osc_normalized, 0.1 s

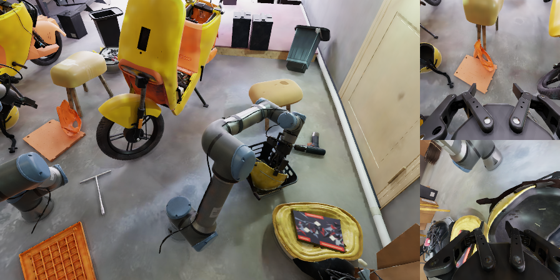R 252 -842 202, -58 30 -76, 81 27 -52, 54. L 375 464 412, 48 0 -88, 2 -100 1, 88. Camera -477 -601 1210, 67 8 -74, 12 -99 0

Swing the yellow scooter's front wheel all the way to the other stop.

[0.000, 0.000, 0.000, 0.000, 0.000, 0.000, -0.27, 0.000, 0.000, 0.000, 0.000, 0.000, 0.000, -1.00]
